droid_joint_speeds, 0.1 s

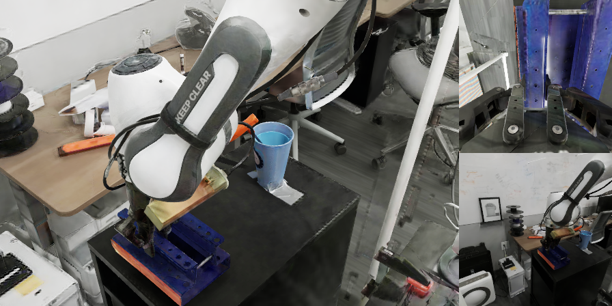R joints 21 25 -1 -126 3 151 20, 520 195 93, -1 3 -100, -4 -100 -3, 26. Camera 46 548 739, 52 -60 -61, -76 -65 0

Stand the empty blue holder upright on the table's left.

[-0.01, 0.00, 0.01, -0.01, 0.01, 0.01, -0.03, 1.00]
